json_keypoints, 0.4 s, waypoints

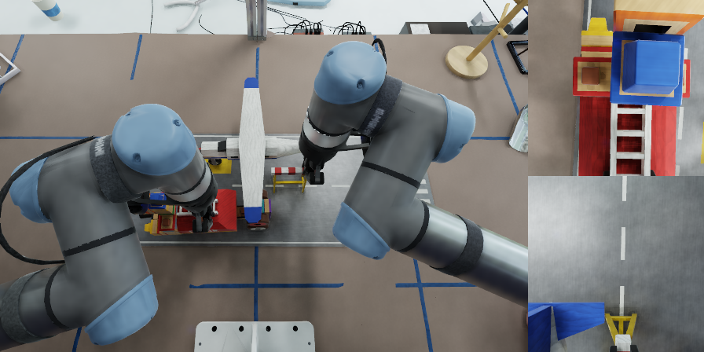R 452 -124 128, 0 1 -100, -100 -1 0, 14. L 365 96 127, 0 0 -100, 100 5 0, 33. Camera 226 -18 691, 35 -1 -94, -1 -100 1
{"right": {"points": [452.5, -125.2, 247.9, 468.9, -123.8, 127.9, 435.0, -124.1, 128.0]}, "left": {"points": [364.7, 95.8, 247.3, 391.4, 96.8, 127.3, 338.5, 94.2, 127.2]}}

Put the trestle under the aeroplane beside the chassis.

{"right": {"points": [452.1, -65.9, 242.0, 461.6, -64.6, 122.0, 441.6, -64.7, 122.1]}, "left": {"points": [365.8, 98.3, 247.0, 376.1, 98.9, 127.1, 355.8, 97.9, 127.0]}}
